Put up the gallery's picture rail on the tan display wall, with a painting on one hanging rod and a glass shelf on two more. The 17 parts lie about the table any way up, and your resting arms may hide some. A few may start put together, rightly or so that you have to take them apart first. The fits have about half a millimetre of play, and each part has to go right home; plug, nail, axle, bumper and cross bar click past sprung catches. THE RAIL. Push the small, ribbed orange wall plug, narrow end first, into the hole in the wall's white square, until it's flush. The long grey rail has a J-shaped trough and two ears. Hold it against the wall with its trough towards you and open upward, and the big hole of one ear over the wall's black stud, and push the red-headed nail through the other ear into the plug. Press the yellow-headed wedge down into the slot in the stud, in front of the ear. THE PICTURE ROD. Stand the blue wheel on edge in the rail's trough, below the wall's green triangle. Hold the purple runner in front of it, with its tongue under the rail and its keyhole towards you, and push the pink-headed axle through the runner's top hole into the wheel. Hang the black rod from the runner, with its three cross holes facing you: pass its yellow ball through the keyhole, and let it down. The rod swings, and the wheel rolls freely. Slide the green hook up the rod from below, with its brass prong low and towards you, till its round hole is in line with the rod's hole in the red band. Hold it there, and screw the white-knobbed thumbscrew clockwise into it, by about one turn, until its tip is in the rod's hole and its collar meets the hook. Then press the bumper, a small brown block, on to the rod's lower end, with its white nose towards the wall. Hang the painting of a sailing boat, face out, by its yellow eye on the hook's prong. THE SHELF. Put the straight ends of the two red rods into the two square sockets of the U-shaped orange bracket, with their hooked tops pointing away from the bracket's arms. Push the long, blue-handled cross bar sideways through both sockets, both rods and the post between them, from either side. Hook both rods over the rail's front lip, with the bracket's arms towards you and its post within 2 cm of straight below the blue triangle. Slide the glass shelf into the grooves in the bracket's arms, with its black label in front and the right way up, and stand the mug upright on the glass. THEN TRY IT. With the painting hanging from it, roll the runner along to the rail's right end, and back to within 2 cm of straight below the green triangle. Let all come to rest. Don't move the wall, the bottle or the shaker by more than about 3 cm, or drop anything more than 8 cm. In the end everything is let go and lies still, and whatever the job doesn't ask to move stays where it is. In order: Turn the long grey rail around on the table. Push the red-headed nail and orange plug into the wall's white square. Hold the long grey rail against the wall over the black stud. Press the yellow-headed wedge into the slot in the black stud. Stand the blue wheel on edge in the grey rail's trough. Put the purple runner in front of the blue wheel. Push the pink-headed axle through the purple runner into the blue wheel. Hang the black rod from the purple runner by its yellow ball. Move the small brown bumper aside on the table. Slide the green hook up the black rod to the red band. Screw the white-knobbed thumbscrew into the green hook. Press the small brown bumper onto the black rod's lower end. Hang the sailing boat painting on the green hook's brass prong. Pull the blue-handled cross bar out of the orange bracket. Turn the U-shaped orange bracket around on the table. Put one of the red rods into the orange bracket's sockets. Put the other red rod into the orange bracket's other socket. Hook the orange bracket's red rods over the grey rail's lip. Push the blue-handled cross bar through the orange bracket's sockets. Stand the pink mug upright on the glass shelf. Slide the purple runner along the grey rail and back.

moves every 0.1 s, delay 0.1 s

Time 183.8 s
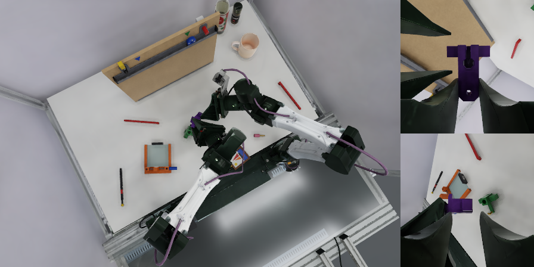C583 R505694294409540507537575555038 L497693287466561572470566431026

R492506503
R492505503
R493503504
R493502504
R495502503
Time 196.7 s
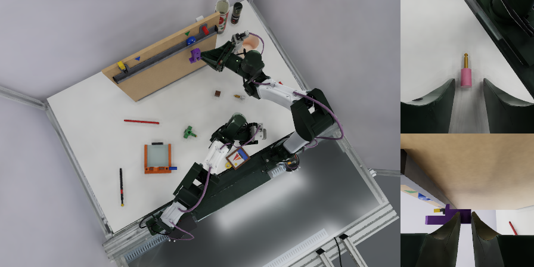C583 R504681350416499555499600500014 L571734276592540498498499400040

L502498505
L501498504
L501498503
L500498501
hold
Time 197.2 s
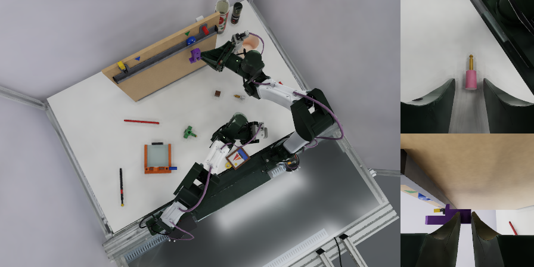C583 R504681350416499555499600500014 L571734277591540500501500400040

hold
hold
L500499499500501500461
L500499499500501500461
L500499499500500500475
L500499499500500500487
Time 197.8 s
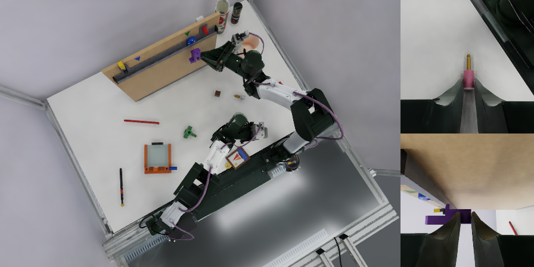C583 R504681350416499555499600500014 L571734277591541500501500400014

L500499499500500500487
L500499499500500500487
L500489499
L500479499
L499470499
L500460499
L501461501
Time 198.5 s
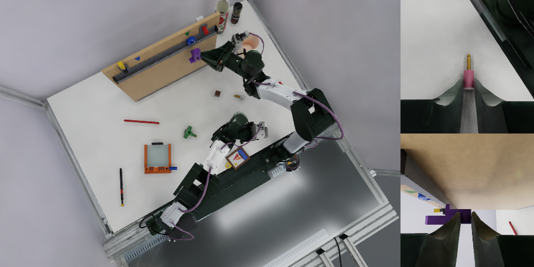C583 R504681350416499555499600500014 L571733276590543499501496400014

L502466502503500497490
L502476502503500497490
L501484500
L501485500
L501485501
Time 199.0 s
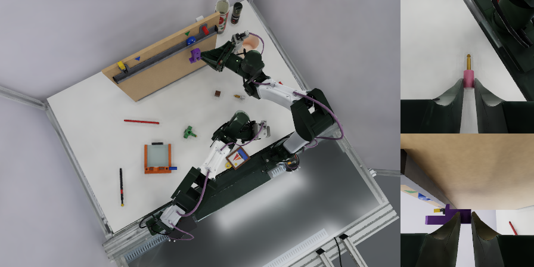C583 R504681350416499555499600500014 L571728277591542500501498400014

L501485501
L501487501
L501491500
L500497500
hold
